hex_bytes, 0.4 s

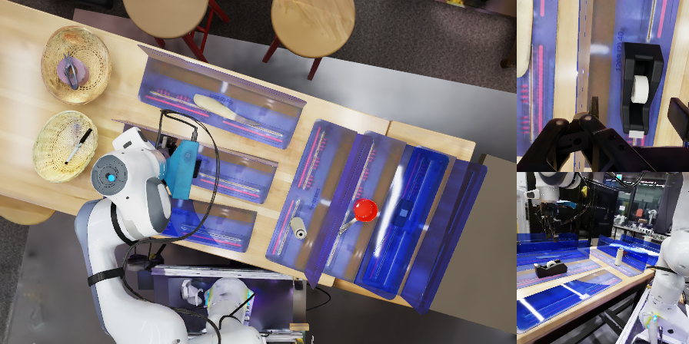R -233 932 -116, 7 100 -4, -24 -3 -97, 67. Camera 1101, 0 99 -16, 100 0 0

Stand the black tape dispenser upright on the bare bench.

70C89F91982378B80A0C2
